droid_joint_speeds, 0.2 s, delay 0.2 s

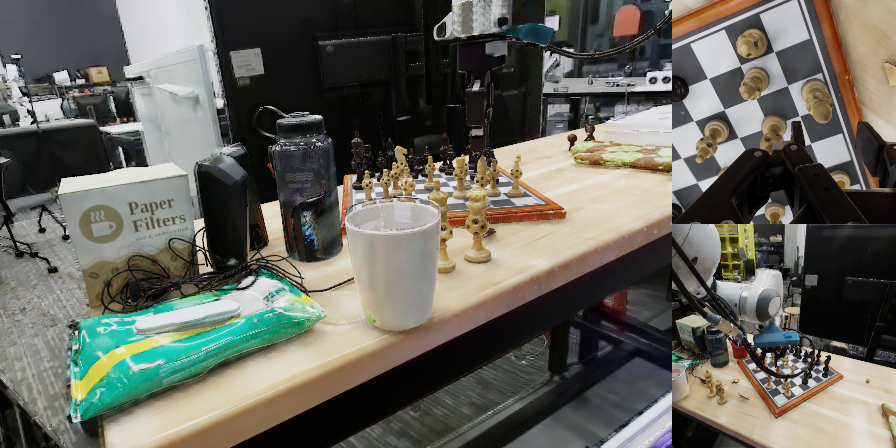R joints 5 -16 -5 -139 -2 125 -34, 450 -2 133, 0 0 -100, -58 82 0, 43. Camera -72 584 266, 83 -46 -33, -51 -85 -9

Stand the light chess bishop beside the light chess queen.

[0.00, 0.14, 0.00, -0.12, 0.01, 0.25, -0.01, 0.52]
